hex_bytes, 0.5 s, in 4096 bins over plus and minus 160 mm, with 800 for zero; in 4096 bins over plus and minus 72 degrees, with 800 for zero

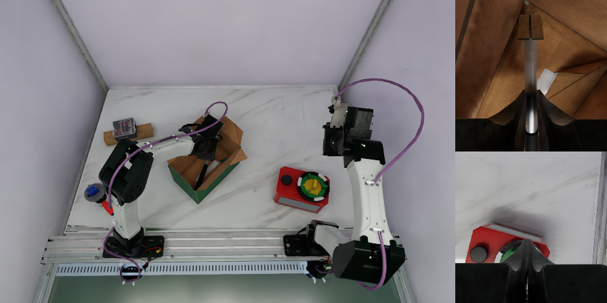R 324 726 458, -1 72 69, 100 0 2, 0. L -70 909 522, 14 88 46, 97 -3 -24, 13. Camera 960, 0 86 51, 100 0 0

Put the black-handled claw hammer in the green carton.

800800800800800800FFF7917ED88F80088A7F9FFF
